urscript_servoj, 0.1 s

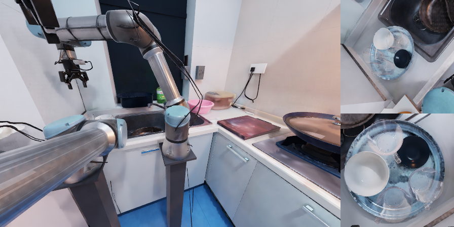R joints -25 -115 -65 -91 90 5, 402 334 499, -1 0 -100, -87 49 1, 87. L joints -100 -19 -98 -123 109 -138, -20 169 695, 52 24 -82, -58 -61 -54, 87. Camera -425 -63 607, 89 -25 -38, -26 -97 1
servoj([-0.4395, -2.0020, -1.1259, -1.5910, 1.5740, 0.0807]) # right
rq_move(2) # right
servoj([-1.7398, -0.3258, -1.7118, -2.1512, 1.8978, -2.4044]) # left
rq_move(0) # left

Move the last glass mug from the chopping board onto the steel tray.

servoj([-0.4339, -1.9949, -1.1189, -1.6021, 1.5702, 0.0853]) # right
rq_move(0) # right
